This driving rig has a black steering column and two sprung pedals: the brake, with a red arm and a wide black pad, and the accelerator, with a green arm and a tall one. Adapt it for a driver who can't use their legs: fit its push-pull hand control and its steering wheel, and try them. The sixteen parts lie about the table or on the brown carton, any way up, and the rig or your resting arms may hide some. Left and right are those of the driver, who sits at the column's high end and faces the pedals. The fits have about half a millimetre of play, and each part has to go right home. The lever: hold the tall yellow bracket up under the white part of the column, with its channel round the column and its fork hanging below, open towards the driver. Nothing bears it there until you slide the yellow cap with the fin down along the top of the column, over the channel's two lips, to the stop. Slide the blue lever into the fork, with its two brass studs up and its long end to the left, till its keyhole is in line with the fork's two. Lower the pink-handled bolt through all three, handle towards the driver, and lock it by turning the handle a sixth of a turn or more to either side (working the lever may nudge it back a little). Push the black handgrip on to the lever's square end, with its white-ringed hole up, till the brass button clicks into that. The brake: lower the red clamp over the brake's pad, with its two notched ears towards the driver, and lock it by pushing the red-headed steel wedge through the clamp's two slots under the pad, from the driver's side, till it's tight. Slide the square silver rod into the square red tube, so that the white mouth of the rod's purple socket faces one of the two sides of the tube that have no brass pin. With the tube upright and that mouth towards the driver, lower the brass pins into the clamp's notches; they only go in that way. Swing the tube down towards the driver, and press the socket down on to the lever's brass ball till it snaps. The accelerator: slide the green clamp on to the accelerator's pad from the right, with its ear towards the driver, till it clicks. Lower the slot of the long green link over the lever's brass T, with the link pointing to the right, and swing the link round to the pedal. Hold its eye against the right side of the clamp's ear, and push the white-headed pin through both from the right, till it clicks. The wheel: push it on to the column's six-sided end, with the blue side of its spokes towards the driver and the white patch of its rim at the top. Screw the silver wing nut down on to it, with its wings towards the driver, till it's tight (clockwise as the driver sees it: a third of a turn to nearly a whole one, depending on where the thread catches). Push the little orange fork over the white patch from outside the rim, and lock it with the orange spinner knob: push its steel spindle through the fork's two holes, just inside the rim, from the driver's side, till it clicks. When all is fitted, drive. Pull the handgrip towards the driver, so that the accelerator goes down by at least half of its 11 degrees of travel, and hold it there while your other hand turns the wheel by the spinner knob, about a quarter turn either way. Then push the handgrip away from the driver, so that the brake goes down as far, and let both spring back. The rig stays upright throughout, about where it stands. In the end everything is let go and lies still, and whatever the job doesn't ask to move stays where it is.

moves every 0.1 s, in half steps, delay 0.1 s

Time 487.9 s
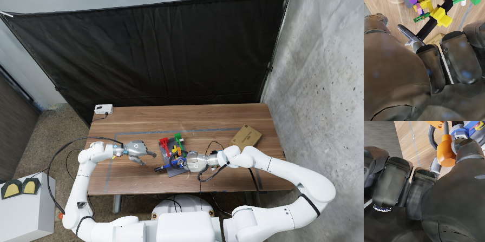C556 R504769367477568570596507526022e617696304 L446778371530596500578476558050e377756292

R475520496
R479516498
R482514499
R486512499
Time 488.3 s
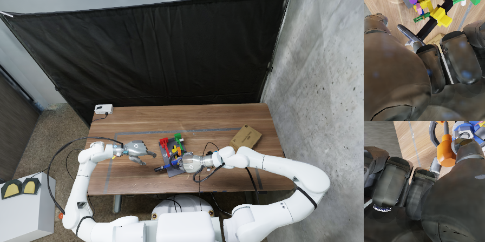C556 R499772367477568569596507526022e614693310 L446778371530596500578476558050e377756292

R486510499
R486510499
R486510499 Le504510499
R491508498 Le504510499
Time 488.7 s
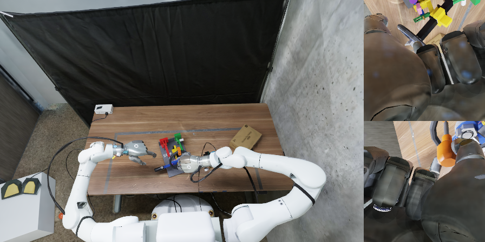C556 R497773367477568569596507526022e612691314 L446778371529596500578476558050e377756292

R496504499
hold
hold
hold
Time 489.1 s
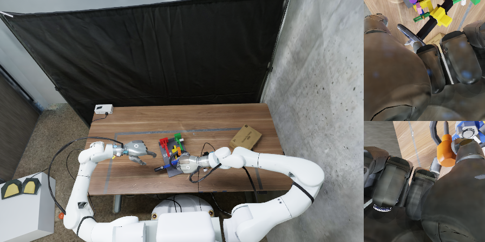C556 R496774367476568569596507526022e611691315 L446778371530596500578476558050e377757292

hold
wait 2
R499504504
R498508509
R496508511
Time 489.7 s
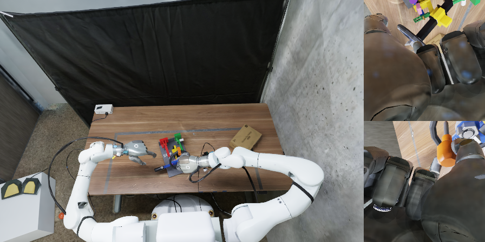C556 R495774368477568569596507526022e611691316 L446778371530596500578476558050e377757292

R496508511
R494508511
R498506509
R498502502
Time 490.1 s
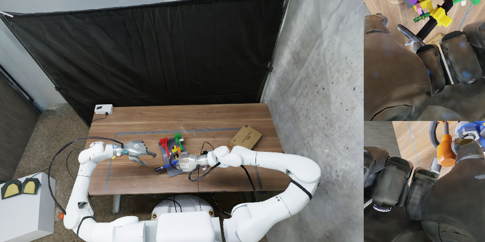C556 R495776370477568569596507526022e609691318 L446778371530596500578476558050e377757292

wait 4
R500502500
R498502502
R499504504
R497504507
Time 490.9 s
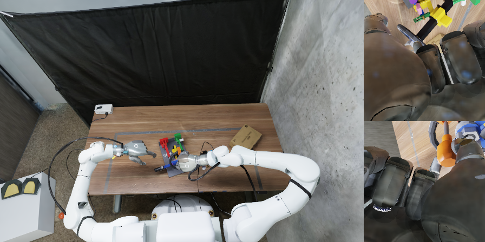C556 R494776370477568569596507526022e609691319 L446778371530596500578476558050e377757292

R497504507
R499502506
R499502506
R498504509
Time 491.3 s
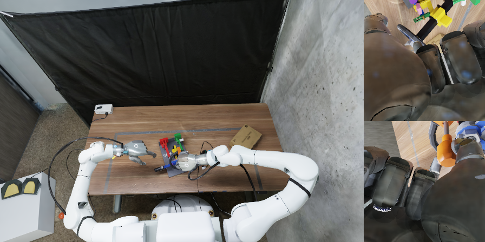C556 R494777371477568569596507526022e608691320 L446778371530596500578476558050e377757292

R496508511
R496508513
R497508515
R497508515
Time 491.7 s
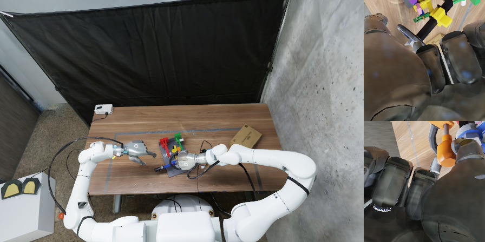C556 R493778373476568569596507526022e607691322 L446778371530596500578476558050e377757292

R497508515
R496508513
R496508513
R496508513
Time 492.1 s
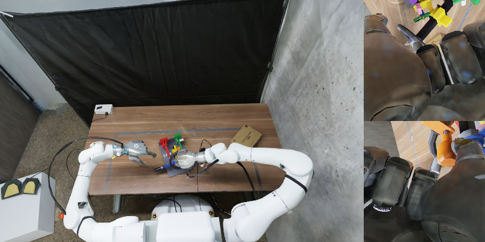C556 R492780376477568569596507526022e605691324 L446778371530596500578476558050e377757292

R496508513
R498508513
R498506511
R499504506
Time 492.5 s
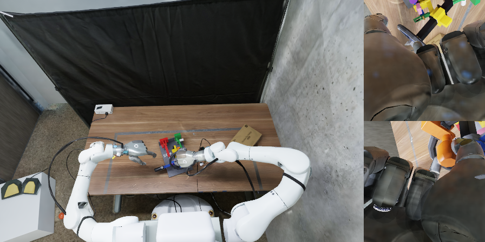C556 R491781377476568569596507526022e604691326 L446778371530596500578476558050e377757292

R503504508
R500500500500500500490
hold
hold
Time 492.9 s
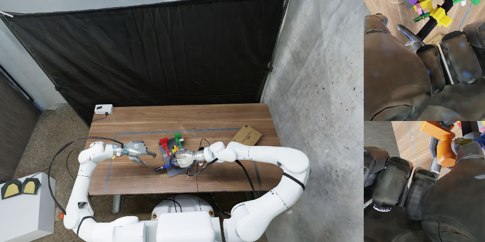C556 R491781377475568569596507527022e603691326 L446778371530596500578476558050e378758291

hold
L520506498494494487494
L542514494485488474494
L549524491478486469500
L549526489478486469500
L544524494480484469500
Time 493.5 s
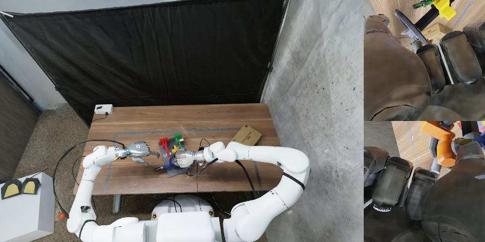C556 R491781377475568569596507527022e603691326 L453780371545589494568469566045e380764288

L538524499480482469500
L531526502478480469500
L529528503480478471500
L521534506481476473500
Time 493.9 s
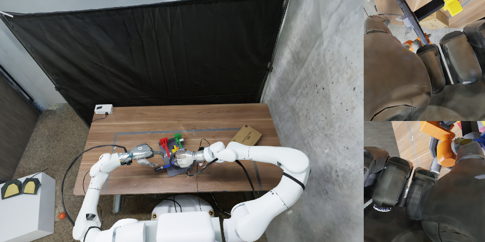C556 R491781377475568569596507527022e603691326 L460783372564576491552466579045e384773280

L518534507481476475500
L510538508481474475500
L506540509482472477500
L498548509482470479500
